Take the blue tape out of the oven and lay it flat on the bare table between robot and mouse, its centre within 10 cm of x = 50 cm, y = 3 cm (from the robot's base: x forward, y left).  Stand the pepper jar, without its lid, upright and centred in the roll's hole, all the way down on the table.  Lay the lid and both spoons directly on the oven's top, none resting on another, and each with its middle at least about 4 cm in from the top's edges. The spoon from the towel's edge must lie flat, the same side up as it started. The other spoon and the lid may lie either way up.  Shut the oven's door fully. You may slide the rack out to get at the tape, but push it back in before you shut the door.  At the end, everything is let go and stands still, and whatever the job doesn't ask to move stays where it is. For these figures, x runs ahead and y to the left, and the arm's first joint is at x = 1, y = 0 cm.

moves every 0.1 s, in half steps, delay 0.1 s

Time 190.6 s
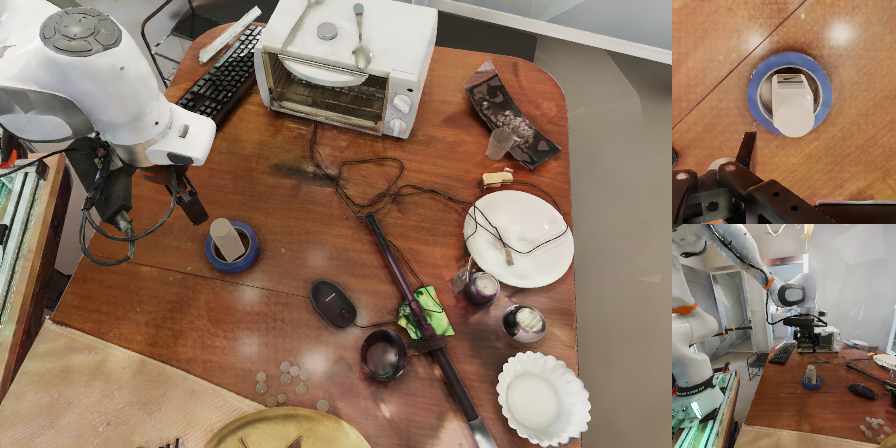C563 R438658337500600500443500582088e334534329

hold
hold
hold
hold
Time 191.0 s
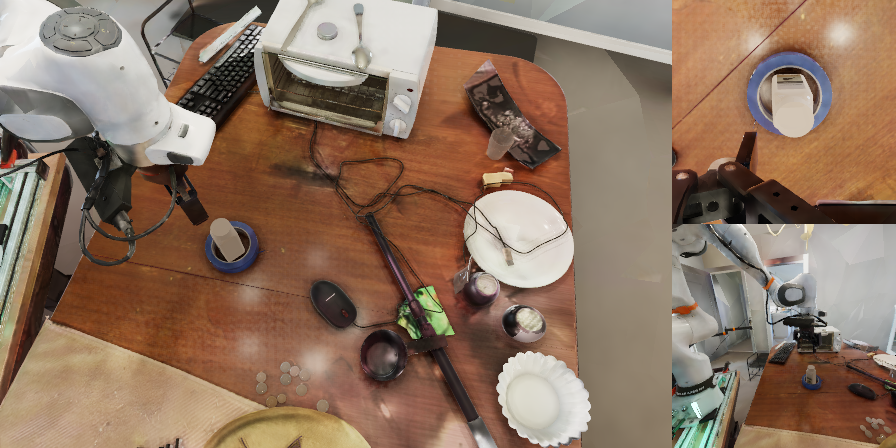C563 R438658337500600500443500582088e334534329

done
